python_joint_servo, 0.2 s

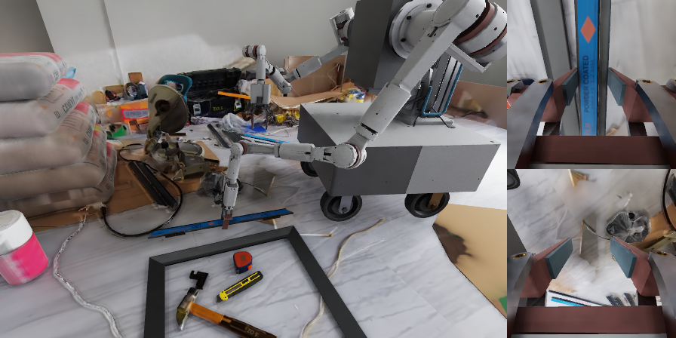R joints 150 -85 -130 -83 49 120 -29, 450 -103 340, 1 9 -100, 98 -18 0, 56. L joints -117 -90 136 -59 -12 72 -50, 615 229 67, 18 3 -98, 16 -99 0, 40. Camera 551 992 733, -6 -87 -49, -100 6 0
right.servo_j([2.618, -1.487, -2.265, -1.443, 0.849, 2.097, -0.503])
right.gripper.move(0.056)
left.servo_j([-2.047, -1.567, 2.375, -1.029, -0.201, 1.258, -0.873])
left.gripper.move(0.040)

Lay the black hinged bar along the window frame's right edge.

right.gripper.move(0.058)
left.servo_j([-2.032, -1.567, 2.363, -1.014, -0.174, 1.237, -0.935])
left.gripper.move(0.000)
